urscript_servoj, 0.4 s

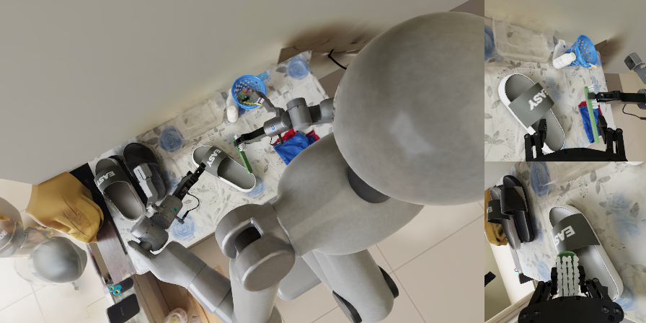R joints 24 31 -73 -98 118 8 -32, 292 94 169, 21 68 -71, -13 -70 -70, 28. L joints 35 20 -32 -109 -26 61 -60, 259 280 246, 51 -66 -55, -11 -68 72, 70. Camera 42 222 1158, 19 -10 -98, -47 -88 0
servoj([0.4236, 0.5392, -1.2806, -1.7161, 2.0672, 0.1351, -0.5535]) # right
rq_move(154) # right
servoj([0.6050, 0.3480, -0.5498, -1.8979, -0.4545, 1.0621, -1.0443]) # left
rq_move(0) # left

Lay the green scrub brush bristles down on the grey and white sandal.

servoj([0.3093, 0.5211, -1.1888, -1.5943, 2.1654, 0.1544, -0.1273]) # right
rq_move(255) # right
servoj([0.5908, 0.5264, -0.3609, -1.7725, -1.2074, 1.1912, -0.5857]) # left
